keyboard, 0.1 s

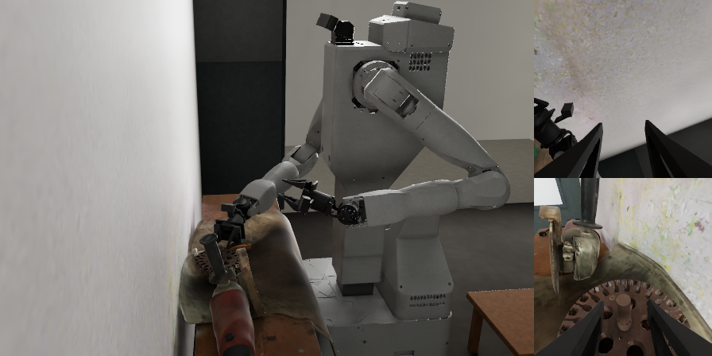R -152 810 1577, -30 19 -94, -95 1 30, 46. L 51 583 1509, -91 -26 31, 30 -95 9, 45. Camera 919, 0 34 94, 100 0 0

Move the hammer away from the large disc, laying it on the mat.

R> d2 r1 w13 i2 e4 l2
